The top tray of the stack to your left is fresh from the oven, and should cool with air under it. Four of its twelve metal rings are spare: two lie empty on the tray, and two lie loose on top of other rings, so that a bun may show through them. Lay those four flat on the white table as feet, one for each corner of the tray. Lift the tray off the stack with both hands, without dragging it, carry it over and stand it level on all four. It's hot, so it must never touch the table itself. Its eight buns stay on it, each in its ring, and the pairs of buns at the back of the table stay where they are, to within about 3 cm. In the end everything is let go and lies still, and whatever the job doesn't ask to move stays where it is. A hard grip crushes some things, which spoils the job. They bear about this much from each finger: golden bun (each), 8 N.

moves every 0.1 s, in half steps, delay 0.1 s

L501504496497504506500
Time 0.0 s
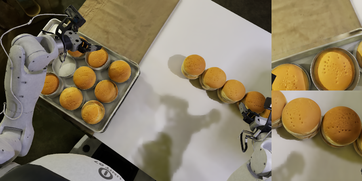C578 R616684277525559577596497471121e550673173 L455677346560558555567501426120e392671243

L501510494494508509500
L501516492491516517500
L500522488488520522500
L500520490488522524500e455466559
L500522488487522526500e446456564
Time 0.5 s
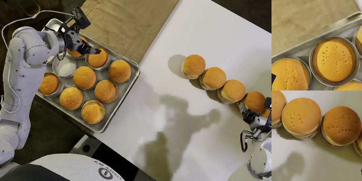C578 R616684277525559577596497471121e550673173 L456681343558570541556503417120e388667251

L496526489487522528500
L498526486485522526500
L500522488487522526500e471450564
L500522490487524526500e468442568
L494524489487524528500
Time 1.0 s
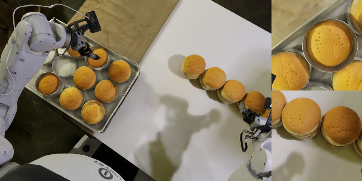C578 R616684277525559577596497471121e550673173 L456687339545587521537503407120e381657266

L496524487487522526500
L502522488491516519500e493462541
L502522490494510511500e483462530
L495522491496506510500
L497516491497504506500
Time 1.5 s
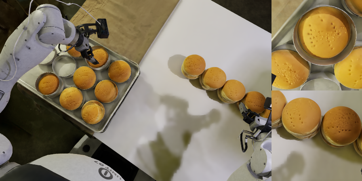C578 R616684277525559577596497471121e550673173 L456693336534594509524500403120e378648276

L499512494e484474511
L499512494e476466512
L493514493
L500514490
L499512492e484474509
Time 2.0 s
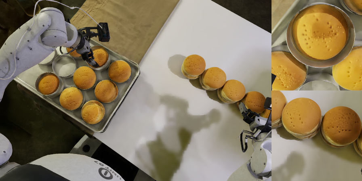C578 R616684277525559577596497471121e550673173 L456696334533594508523500403120e375644277

L499506496e486474512
L494502501
hold
hold
L500508500
L500518500
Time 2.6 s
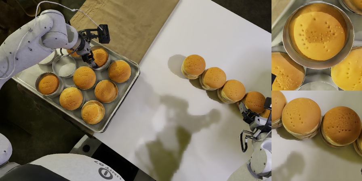C578 R616684277525559577596497471121e550673173 L456697334533594508523500403120e374641278

L498534498
L499544496e497494504
L499542496e497490506
L494532501
L498526502
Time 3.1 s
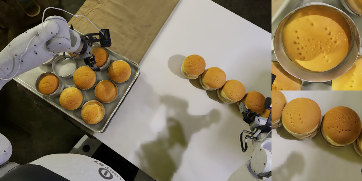C578 R616684277525559577596497471121e550673173 L455705333533594508523500403120e374641278

L498524500
L498516498498500502472
L498506498498500502472
L500502500500500500481
L498504500500500500484
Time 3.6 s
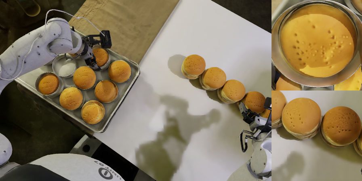C578 R616684277525559577596497471121e550673173 L456708334533594508523500403109e374642278

L498504500500500500484
L498504498500500500484
L498492498
L498480498
L498458500
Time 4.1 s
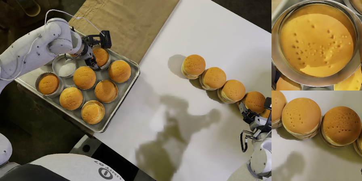C578 R616684277525559577596497471121e550673173 L455706333532594507523499403101e373640278

L501442504500500500488
L503448507502500500494e491466517
L503460507e489466514
L500500500500500500500
L500500500
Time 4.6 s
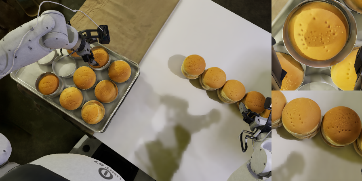C578 R616684277525559577596497471121e550673173 L455698333532594508524500403093e372636280

hold
L500492502
L502494502
L502496502
L502496502
L502496500502500500528
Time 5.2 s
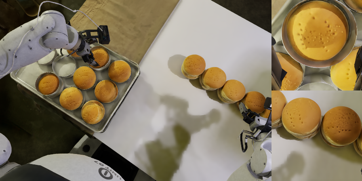C578 R616684277525559577596497471121e550673173 L455698333532594507524499403093e372636280

L502498500502500500528
L500498500500500500519
hold
hold
hold
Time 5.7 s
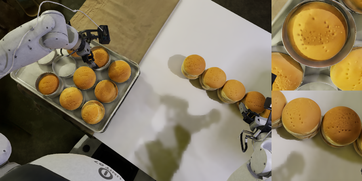C578 R616684277525559577596497471121e550673173 L455698333532594507524499403119e372636280

hold
L504508501
L508518501502502500500
L511526498
L509528495
L505530495
L503532496e500502498
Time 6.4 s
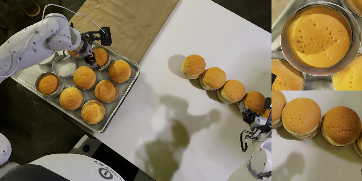C578 R616684277525559577596497471121e550673173 L456703334532594508523501403119e373638280

L503530496e500500500
L500526498
L500514500502500498473
L503506496500500498473
L501504496500500500481
